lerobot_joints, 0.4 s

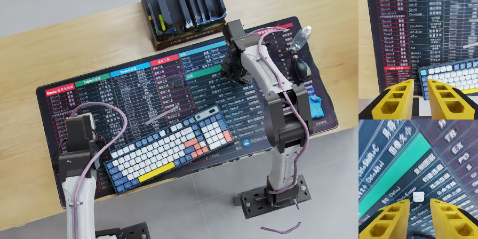R joints 1 120 88 -59 0 43, 388 -244 26, -1 0 -100, -67 -74 0, 30. L joints -8 74 62 -60 -2 -7, 271 219 143, 30 -1 -95, -1 -100 1, 20. Camera 53 43 1223, 21 -7 -98, -28 -96 0
{"right_j1.pos": 0.9, "right_j2.pos": 119.6, "right_j3.pos": 88.1, "right_j4.pos": -59.0, "right_j5.pos": -0.1, "right_j6.pos": 42.8, "right_grip.pos": 32, "left_j1.pos": -7.7, "left_j2.pos": 74.4, "left_j3.pos": 61.7, "left_j4.pos": -59.8, "left_j5.pos": -1.9, "left_j6.pos": -7.0, "left_grip.pos": 21}

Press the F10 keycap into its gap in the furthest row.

{"right_j1.pos": 0.9, "right_j2.pos": 120.2, "right_j3.pos": 87.6, "right_j4.pos": -57.8, "right_j5.pos": -0.1, "right_j6.pos": 43.0, "right_grip.pos": 32, "left_j1.pos": -7.7, "left_j2.pos": 74.4, "left_j3.pos": 61.7, "left_j4.pos": -59.8, "left_j5.pos": -1.9, "left_j6.pos": -7.0, "left_grip.pos": 21}
